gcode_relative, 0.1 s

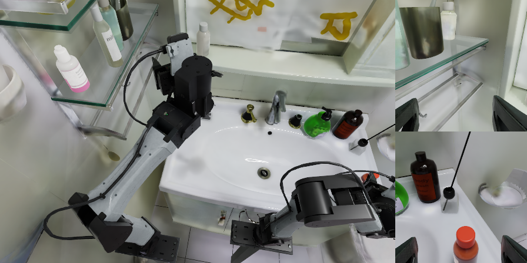R 113 -588 168, 82 -54 -22, -55 -83 -1, 69. L 348 79 508, 91 41 0, 41 -91 0, 63. Camera -144 29 881, 57 -3 -82, -7 -100 -1

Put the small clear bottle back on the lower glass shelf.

T1 G91 G1 X0.0 Y0.0 Z0.0 A0.0 B0.0 C0.0 S70.2
T2 G91 G1 X4.7 Y-5.2 Z-5.6 A0.4 B0.5 C-0.7 S63.6
